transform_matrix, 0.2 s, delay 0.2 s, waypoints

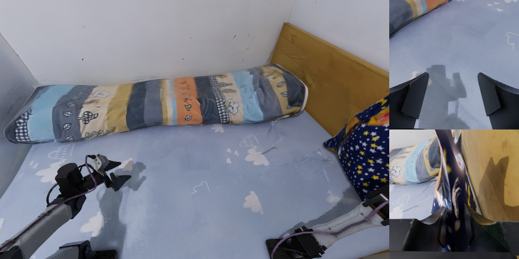R 305 -835 350, 100 4 -8, 3 -99 -11, 28. L 311 297 141, 66 -73 -20, -74 -67 -2, 87. Camera -80 -4 812, 68 -4 -73, -5 -100 0
right matrix: 0.080 0.027 0.996 0.305 -0.105 -0.994 0.035 -0.835 0.991 -0.107 -0.077 0.350; gripper: 0.028
left matrix: 0.116 -0.744 0.658 0.311 -0.159 -0.668 -0.727 0.297 0.980 -0.020 -0.196 0.141; gripper: 0.087

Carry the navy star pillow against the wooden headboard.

right matrix: 0.197 0.037 0.980 0.302 -0.232 -0.969 0.083 -0.851 0.953 -0.244 -0.182 0.286; gripper: 0.007
left matrix: 0.121 -0.743 0.658 0.311 -0.161 -0.669 -0.725 0.297 0.979 -0.018 -0.201 0.142
